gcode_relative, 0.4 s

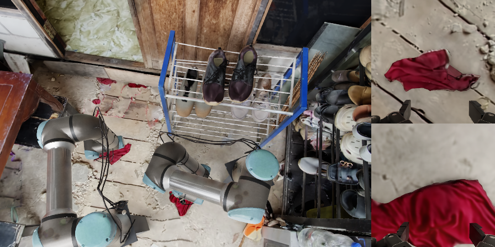R 96 -3 -648, 0 0 -100, -100 -5 0, 88. L 567 360 -549, 0 0 -100, -8 100 0, 87. Camera -83 22 1146, 33 -13 -94, -36 -93 0

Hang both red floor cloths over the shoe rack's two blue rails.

T1 G91 G1 X0.2 Y-3.5 Z-4.9
T2 G91 G1 X0.0 Y0.0 Z0.0 A0.0 B0.0 C0.0 S87.2
